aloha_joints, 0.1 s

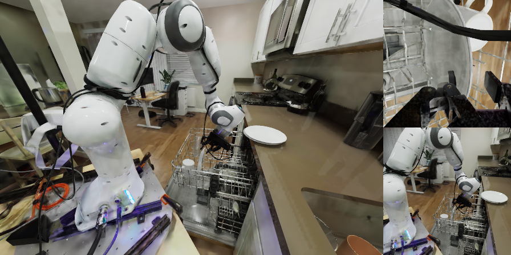R joints -5 34 3 -120 28 130 -63, 474 59 -133, -32 40 -86, -54 66 51, 38. Camera 28 -415 357, 52 72 -45, 81 -59 0
[-0.089, 0.598, 0.052, -2.094, 0.489, 2.270, -1.107, 0.46]

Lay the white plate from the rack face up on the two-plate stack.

[-0.075, 0.598, 0.057, -2.127, 0.492, 2.315, -1.109, 0.47]
